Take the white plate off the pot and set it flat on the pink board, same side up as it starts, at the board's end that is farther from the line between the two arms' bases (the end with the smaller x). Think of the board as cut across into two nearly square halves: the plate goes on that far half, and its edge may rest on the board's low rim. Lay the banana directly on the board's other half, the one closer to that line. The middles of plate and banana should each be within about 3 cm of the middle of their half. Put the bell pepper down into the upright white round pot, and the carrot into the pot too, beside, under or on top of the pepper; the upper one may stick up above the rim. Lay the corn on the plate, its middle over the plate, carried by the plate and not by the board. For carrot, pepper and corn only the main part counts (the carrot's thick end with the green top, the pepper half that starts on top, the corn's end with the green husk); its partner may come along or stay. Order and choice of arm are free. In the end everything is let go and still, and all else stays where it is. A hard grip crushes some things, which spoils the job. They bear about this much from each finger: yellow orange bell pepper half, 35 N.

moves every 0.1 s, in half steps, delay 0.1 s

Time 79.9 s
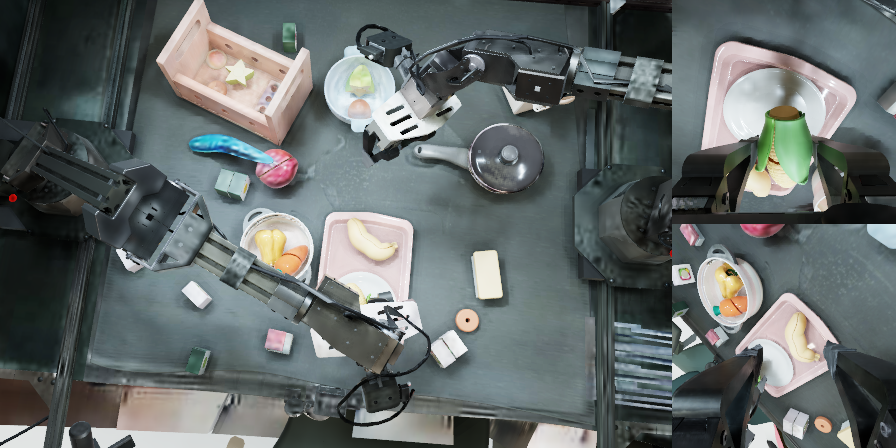C578 R518691315455587480571549551046 L512722264493597524597501524045

L509522509
L509522507
L507526509
L505524512
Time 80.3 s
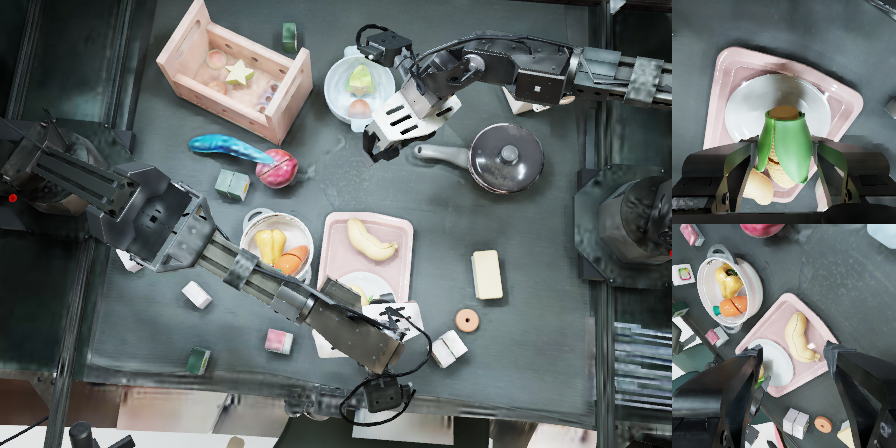C578 R518691315455587480571549551046 L513724264494597524597500524045

L501518510
L499516510
L501512510
L501512510
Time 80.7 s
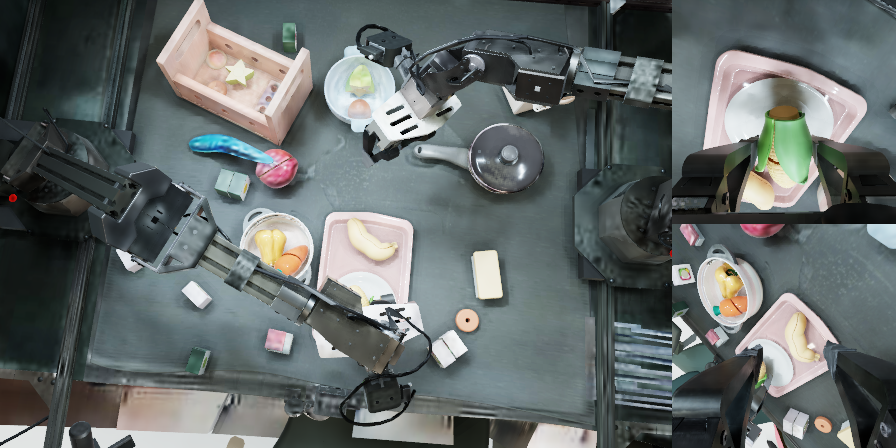C578 R518691315455587480571549551046 L513725264494597524597500524045

L499512512
L501512512
L501510510
L500506506
hold
